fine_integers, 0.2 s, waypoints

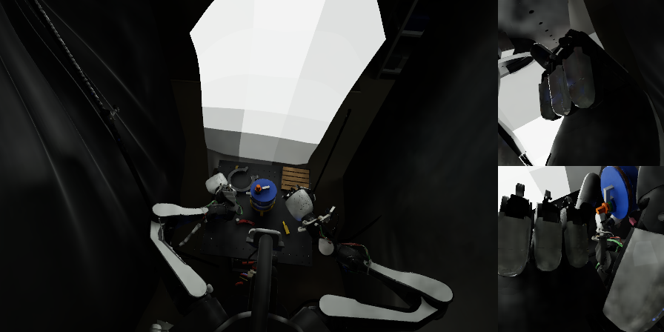R 402 -141 215, 41 15 -90, -62 -67 -40, 43, tips 37 107 70, 41 39 75, 22 74 4, 36 74 -10, 49 73 -28. L 525 176 29, 50 -43 -76, 65 76 0, 35, tips 24 -101 84, 23 -38 86, 23 -73 23, 40 -70 13, 57 -68 2. Camera -108 38 1168, 56 4 -83, 11 -99 3
40229,-14054,21504,-25810,10758,-4686,4269,3709,10681,6983,4117,3883,7538,2218,7414,403,3629,7351,-1047,4875,7292,-2794,52530,17558,2914,8553,23005,-3151,3502,2367,-10064,8446,2312,-3840,8616,2326,-7266,2285,3953,-7014,1251,5671,-6755,200

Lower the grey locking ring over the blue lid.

40230,-14054,21506,-25809,10758,-4687,7025,3592,11371,7062,4068,3172,7693,2218,7414,403,3627,7351,-1049,4875,7292,-2795,52792,17087,1549,8620,22993,-3155,3198,2365,-10070,8448,2312,-3838,8617,2326,-7266,2284,3952,-7014,1248,5671,-6756,201
